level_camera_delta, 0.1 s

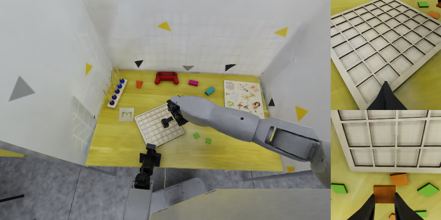R 90 835 335, 23 97 0, -40 9 91, 24. L -66 863 200, 18 51 84, 98 1 -21, 0. Base. Head -17 64. Camera 886, -1 90 44, 100 1 0

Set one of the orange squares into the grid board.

R481501494500497496498 L499504497497500500500
